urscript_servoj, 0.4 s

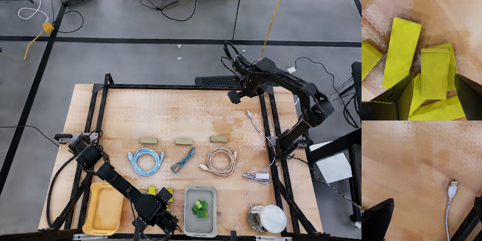R joints -51 93 73 -69 1 14, 227 -284 138, 1 0 -100, 44 -90 1, 80. L joints -36 132 104 -64 0 3, -264 117 39, 1 3 -100, -77 63 1, 38. Camera -298 11 1043, 41 0 -91, 2 -100 1
servoj([-0.8876, 1.6161, 1.2780, -1.2084, 0.0104, 0.2442]) # right
rq_move(0) # right
servoj([-0.6289, 2.2968, 1.8150, -1.1154, 0.0061, 0.0567]) # left
rq_move(133) # left

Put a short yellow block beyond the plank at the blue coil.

servoj([-0.6300, 2.3104, 1.7848, -1.0710, 0.0052, 0.0559]) # left
rq_move(142) # left
